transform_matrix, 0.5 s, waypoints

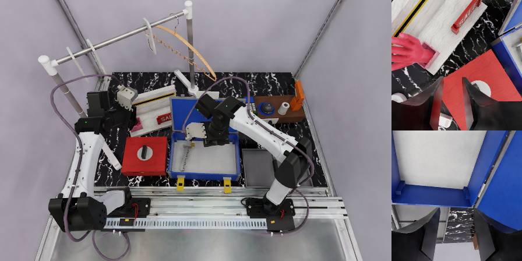R 240 -87 178, 11 12 -99, 97 18 13, 46. L 300 269 222, 66 -38 -64, -52 -86 -3, 25. Camera -171 12 947, 50 0 -86, 0 -100 0
right matrix: -0.195 0.975 0.109 0.240 0.976 0.182 0.116 -0.087 0.094 0.129 -0.987 0.178; gripper: 0.046
left matrix: 0.541 -0.516 0.665 0.300 -0.349 -0.856 -0.381 0.269 0.765 -0.026 -0.643 0.222; gripper: 0.025

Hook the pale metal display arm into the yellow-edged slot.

right matrix: -0.679 0.734 -0.022 0.243 0.728 0.677 0.112 -0.024 0.097 0.059 -0.994 0.144; gripper: 0.047
left matrix: 0.542 -0.518 0.662 0.299 -0.347 -0.855 -0.385 0.268 0.765 -0.021 -0.643 0.222
